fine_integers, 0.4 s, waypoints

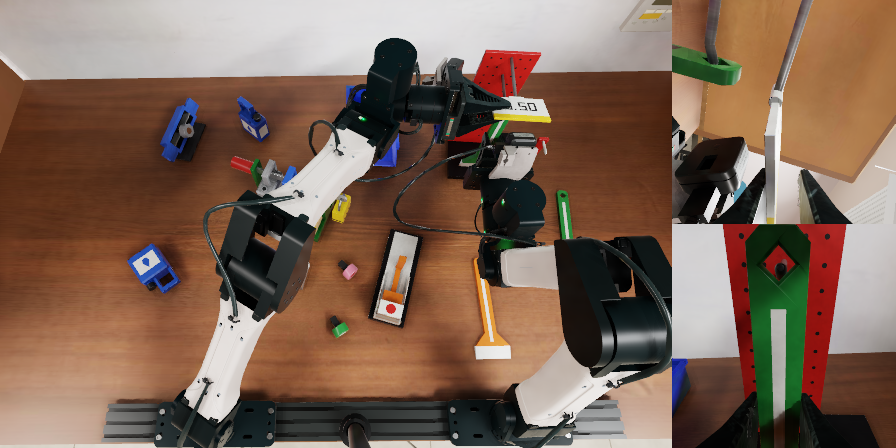R 472 -246 158, 100 -8 -4, -8 -100 0, 22. L 448 -210 278, -9 -100 0, 29 -2 96, 16. Camera 56 36 790, 37 1 -93, -1 -100 -1
47222,-24587,15778,22206,-834,21431,2165,44800,-20958,27832,15698,1617,-2989,1583

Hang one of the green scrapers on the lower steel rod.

47326,-24678,15464,22272,-911,21344,835,44806,-20955,27822,15699,1637,-3005,1518
